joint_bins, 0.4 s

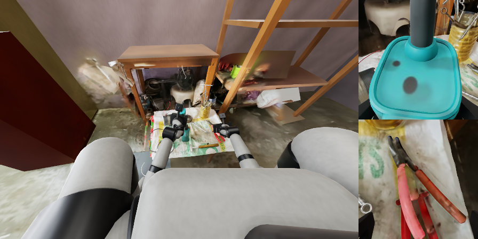R joints 5 14 0 -97 0 40 -1, 591 -271 131, 74 -10 -67, 3 -98 18, 89. L joints 17 9 -20 -125 -1 36 3, 566 45 276, 90 -25 -35, -26 -96 1, 55. Torso joints 360. Base. Camera 64 60 755, 70 0 -72, 0 -100 0

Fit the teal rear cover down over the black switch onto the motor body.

128 128 128 128 128 128 128 255 133 114 121 131 109 130 126 42 128 128 128 128
